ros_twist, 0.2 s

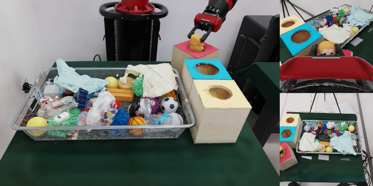R 416 211 200, 65 -61 -45, -70 -71 -4, 41. Camera 1177 -68 521, -79 8 -61, 7 100 4

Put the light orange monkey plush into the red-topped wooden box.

twist: {linear: {x: -0.006, y: 0.007, z: -0.030}, angular: {x: 0.00, y: 0.00, z: 0.00}}
gripper: {position: 0.035}
